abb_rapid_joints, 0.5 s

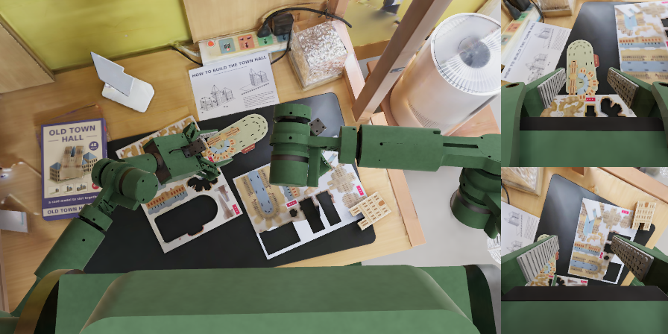R joints 146 -101 0 71 47 -94 -42, 372 -113 161, 13 -16 -98, -81 -58 -2, 83. L joints -79 -103 119 -86 -10 46 49, 415 74 55, 37 -57 -73, -89 -44 -10, 69. Camera 69 10 1160, 26 -1 -97, -2 -100 0
T_ROB_R: MoveAbsJ [145.6,-100.8,0.1,71.3,47.1,-93.9,-41.6], vmax, fine, tool0;
T_ROB_R: g_MoveTo 82.8;
T_ROB_L: MoveAbsJ [-78.6,-103.0,118.6,-85.7,-9.5,45.8,49.1], vmax, fine, tool0;
T_ROB_L: g_MoveTo 69.4;

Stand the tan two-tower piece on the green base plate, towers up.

T_ROB_R: g_MoveTo 84.9;
T_ROB_L: MoveAbsJ [-70.5,-95.2,117.3,-105.1,-13.1,54.5,49.3], vmax, fine, tool0;
T_ROB_L: g_MoveTo 71.3;
